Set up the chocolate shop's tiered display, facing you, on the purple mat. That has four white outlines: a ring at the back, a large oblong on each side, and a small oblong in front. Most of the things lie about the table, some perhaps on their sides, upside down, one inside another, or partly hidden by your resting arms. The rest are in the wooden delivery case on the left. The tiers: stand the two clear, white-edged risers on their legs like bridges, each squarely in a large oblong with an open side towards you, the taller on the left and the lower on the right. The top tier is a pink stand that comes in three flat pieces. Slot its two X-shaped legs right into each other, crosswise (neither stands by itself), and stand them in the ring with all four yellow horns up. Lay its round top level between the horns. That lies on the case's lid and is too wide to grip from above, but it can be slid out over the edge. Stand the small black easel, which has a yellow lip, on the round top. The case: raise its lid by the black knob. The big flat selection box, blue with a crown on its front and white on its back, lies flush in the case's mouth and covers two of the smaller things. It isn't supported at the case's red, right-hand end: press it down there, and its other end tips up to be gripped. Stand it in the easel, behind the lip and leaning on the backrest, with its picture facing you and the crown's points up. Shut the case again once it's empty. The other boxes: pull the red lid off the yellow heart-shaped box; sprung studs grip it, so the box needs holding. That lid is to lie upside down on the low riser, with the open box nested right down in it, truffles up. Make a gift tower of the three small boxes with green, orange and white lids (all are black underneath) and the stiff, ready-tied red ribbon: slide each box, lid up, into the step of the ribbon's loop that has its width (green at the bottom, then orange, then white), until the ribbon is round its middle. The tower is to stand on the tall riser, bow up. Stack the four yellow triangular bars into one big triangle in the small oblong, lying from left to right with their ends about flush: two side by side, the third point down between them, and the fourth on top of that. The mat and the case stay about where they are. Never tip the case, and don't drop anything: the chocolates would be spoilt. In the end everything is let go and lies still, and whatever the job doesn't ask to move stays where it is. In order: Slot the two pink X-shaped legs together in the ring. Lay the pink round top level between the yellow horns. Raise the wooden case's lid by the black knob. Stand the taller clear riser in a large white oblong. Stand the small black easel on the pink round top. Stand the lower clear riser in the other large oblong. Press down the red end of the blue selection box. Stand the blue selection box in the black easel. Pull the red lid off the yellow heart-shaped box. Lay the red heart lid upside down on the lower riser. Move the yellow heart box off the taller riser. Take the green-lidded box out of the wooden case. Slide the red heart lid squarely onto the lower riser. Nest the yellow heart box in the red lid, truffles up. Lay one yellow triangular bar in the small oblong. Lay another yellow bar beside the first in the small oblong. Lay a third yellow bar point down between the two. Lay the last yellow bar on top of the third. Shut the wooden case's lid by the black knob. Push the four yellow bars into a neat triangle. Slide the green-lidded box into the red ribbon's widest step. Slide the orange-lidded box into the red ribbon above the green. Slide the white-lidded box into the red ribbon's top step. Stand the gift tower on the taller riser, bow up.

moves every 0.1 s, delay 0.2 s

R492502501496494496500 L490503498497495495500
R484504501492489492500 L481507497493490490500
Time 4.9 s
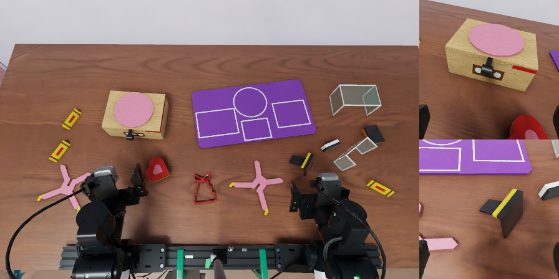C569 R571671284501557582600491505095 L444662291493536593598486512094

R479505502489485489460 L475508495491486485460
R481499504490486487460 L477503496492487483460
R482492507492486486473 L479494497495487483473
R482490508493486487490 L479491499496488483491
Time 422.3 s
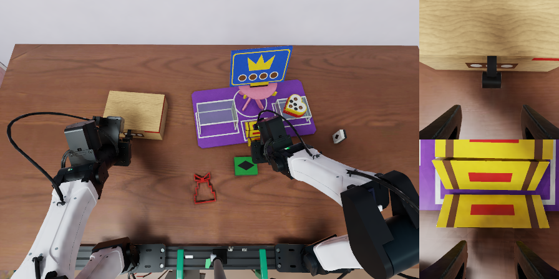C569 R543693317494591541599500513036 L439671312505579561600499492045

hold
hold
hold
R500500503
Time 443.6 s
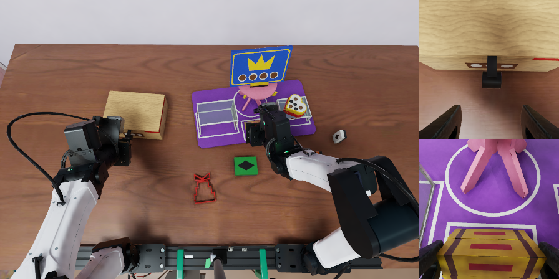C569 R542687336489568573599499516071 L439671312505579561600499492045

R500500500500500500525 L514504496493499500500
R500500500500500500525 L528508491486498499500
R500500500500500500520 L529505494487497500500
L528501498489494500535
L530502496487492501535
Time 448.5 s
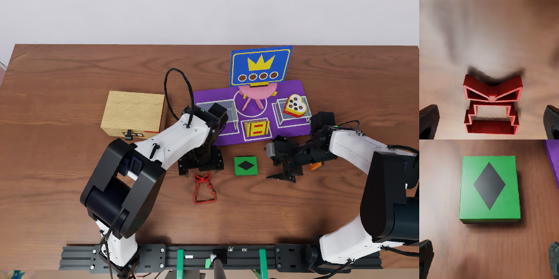C569 R547688301431572500499499600088 L496687293503597474599501514080

R495499498498500503500
R495498498498500503500
R495497499
R495497499
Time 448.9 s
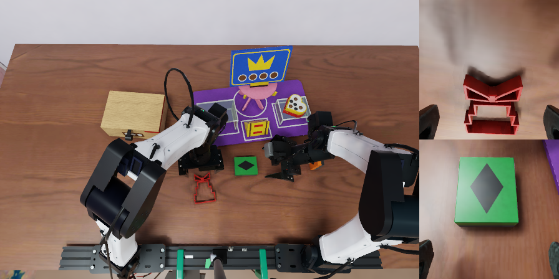C569 R546688301431572500498498600088 L496687293503597474599501514080

R496498499
R497498500
hold
hold
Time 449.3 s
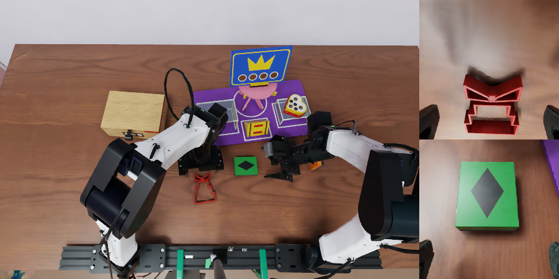C569 R545688301430571500498498600088 L496687293503597474599501514080

hold
hold
R496503499501499499500 L500506500
R491506497 L501511500
R488510496 L500515497
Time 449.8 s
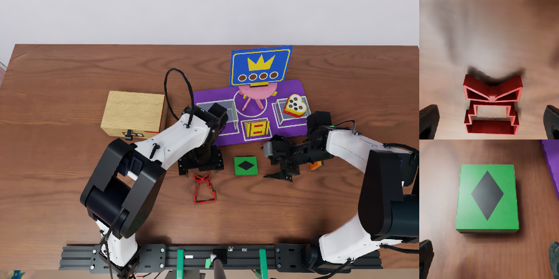C569 R544688301429571500498499600088 L497687293503597474599501514080

R488513494 L500516495
R493510495497500499500 L500510496
R494510494496501499500 L500509497
R495509495 L500508498
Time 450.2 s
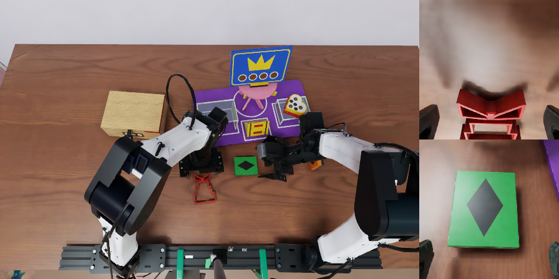C569 R540690301429571500496496600088 L497692292503597474599501513080

R494510495 L500508497
R497508495 L500506497
R497508495 L500503499
R497508496
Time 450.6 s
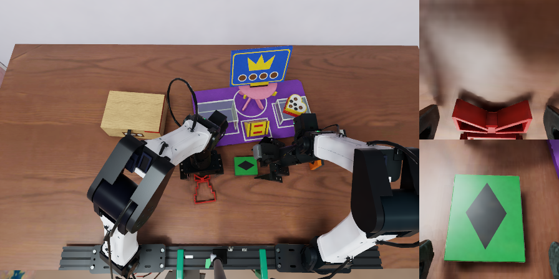C569 R538692301429571499496497600088 L497695291502597474599501513080

R496509495
R496509495
R498507495
R500505496
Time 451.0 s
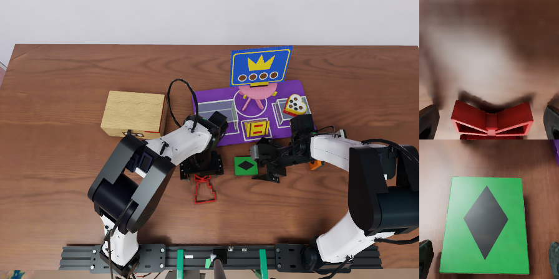C569 R536694301429571499497498600088 L497695291502597474599501513080

R502504496
R502504497
R502504497
R502504497
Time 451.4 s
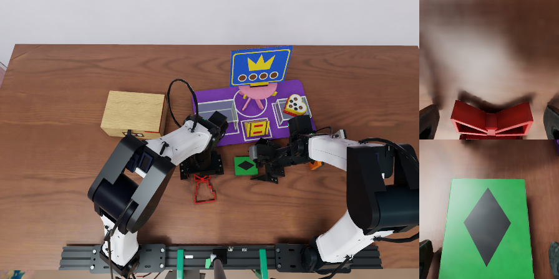C569 R535695301429571499497499600088 L497695291502597474599501513080

R502503497
R502502498
R501501500
hold
hold
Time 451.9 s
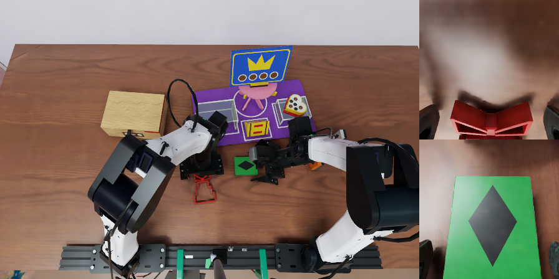C569 R536695300430571498497499600088 L497695291503597474599501513080

hold
R500500500500500500460 L500500499500501500460
R500500500500500500460 L500500499500500500460
R500500500500500500460 L498500499499501500460
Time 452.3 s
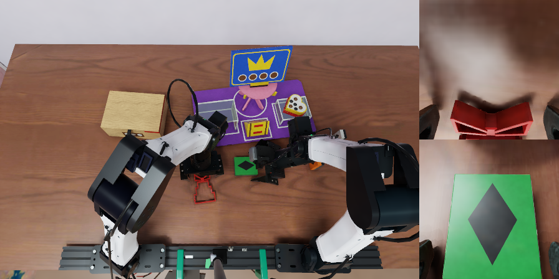C569 R536695300430571498497499600077 L497695291503597474599500513069

R500500500500500500460 L498500499500501500460
R500500500500500500460 L498500499500501500460
R500500500500500500460 L498500499500501500460
R500485500 L498485499
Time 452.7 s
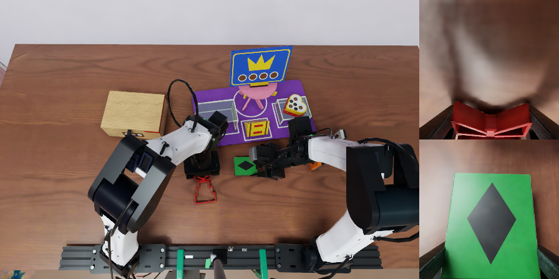C569 R536696300430571498497499600058 L498696291504597474599500514050

R500470500 L498470499
R500470503 L500471502
R499475514508499501490 L507474512506500496490
R498483515507499502490 L510477517508500495490
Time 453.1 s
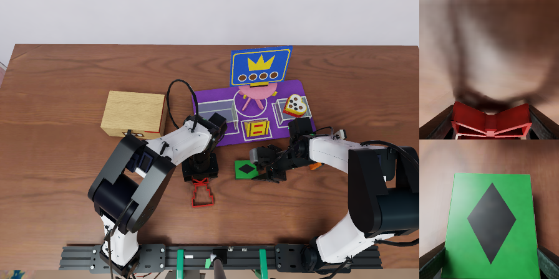C569 R536693297431572495497505600058 L495694288500595469599504513050

R499487511505499501490 L510478516507500495490
R499487511505500502490 L510479515507500495490
R499487512506500502490 L510479515507500495490
R498489510505500502490 L508483512506501496490
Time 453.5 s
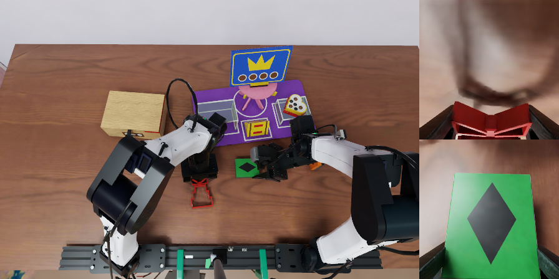C569 R536691298431572496497503600058 L495693288500595469599504513050

R498491507504499501490 L504490507504501498490
R499495504 L501497502
R499497501
hold
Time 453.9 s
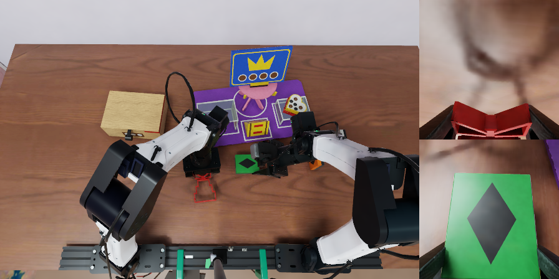C569 R536689300431572499497499600058 L497688291504597474599500514050

hold
hold
hold
hold
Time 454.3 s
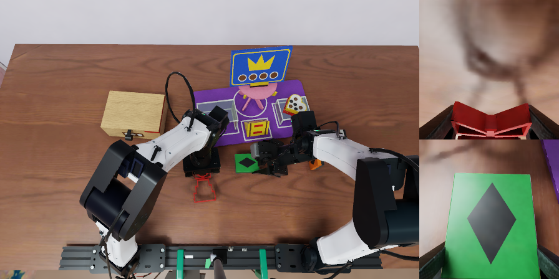C569 R536688300430572499497498600058 L497688291503597475599500513050

R489494501499494507490 L501494502505505495490
R478487502498489513490 L501488503510510491490
R469483505499484518490 L500484502513514488490
R465485503498482520490 L498486499513515489490
R470495501500487515490 L497490498512516489490
R475504501501492510490 L497491497512517489490
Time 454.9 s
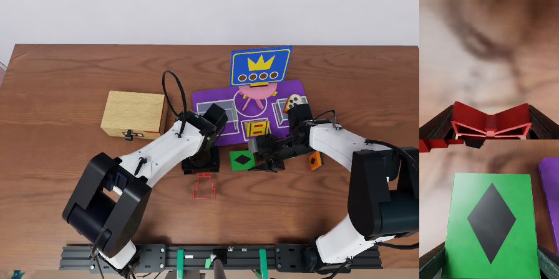C569 R530682302423563489486500599058 L499683293512598486599489503050

R479510498499496505490 L497491498512517489490
R481513498498498502490 L497490498512517488490
R487512497496500500490 L498491498512517487490
R494511495494501500490 L499491497511517487490
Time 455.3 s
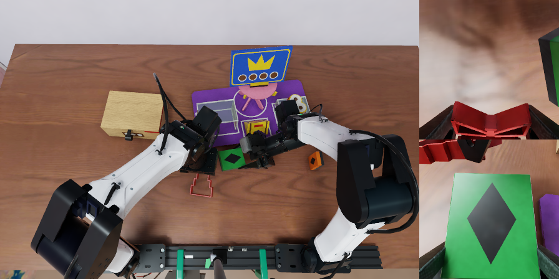C569 R522681303418555484477494597058 L499677295523597501596478483050

R498511494493502499490 L500491496511518487490
R499511494494501499490 L501491496511518487490
R499512494494501499490 L502491496511519486490
R499512493494501499490 L502491496511519486490
